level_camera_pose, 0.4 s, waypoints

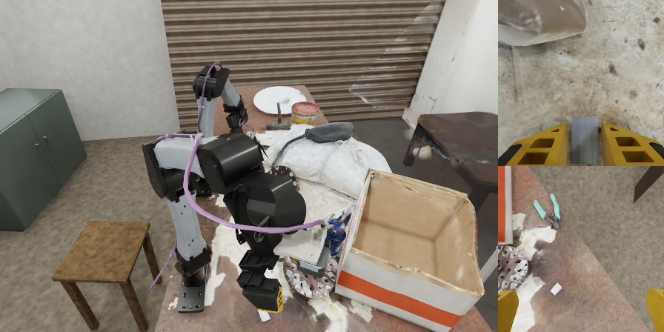R 68 467 306, 44 87 -22, -45 0 -89, 93. L -18 785 1156, 32 87 -37, -76 0 -65, 21. Camera 798, 0 59 81, 100 0 0
R517617327544587478455500411093 L496696539532587463424500435021

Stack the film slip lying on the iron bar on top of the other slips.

L495697539530588463424499435014
